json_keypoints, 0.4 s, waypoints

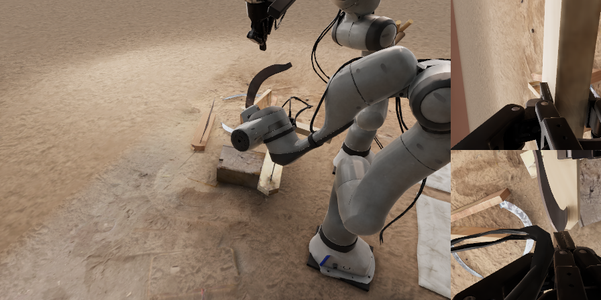R 406 -7 607, -5 -30 -95, 19 93 -30, 0. L 330 -24 315, -6 -93 -37, 4 37 -93, 25. Camera 110 861 943, 34 -67 -66, -89 -45 -1
{"right": {"points": [412.8, 28.3, 721.5, 404.3, -16.5, 610.1, 408.1, 2.2, 604.1]}, "left": {"points": [337.7, 87.3, 358.7, 330.8, -15.7, 293.4, 329.1, -32.4, 335.6]}}

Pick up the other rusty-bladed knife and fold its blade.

{"right": {"points": [410.0, 34.7, 721.9, 401.4, -10.9, 610.8, 405.2, 8.1, 604.5]}, "left": {"points": [332.7, 72.7, 347.8, 319.5, -40.2, 307.9, 318.9, -45.2, 327.2]}}
